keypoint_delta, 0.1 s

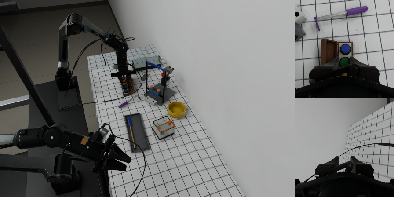R -70 591 292, 90 40 -19, -44 83 -33, 29. L -129 798 879, 8 92 -38, -98 0 -20, 21. Camera 836, 0 72 69, 100 0 0

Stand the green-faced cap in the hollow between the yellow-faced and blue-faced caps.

R500500500498503498502496501 L499504499520500504480500496
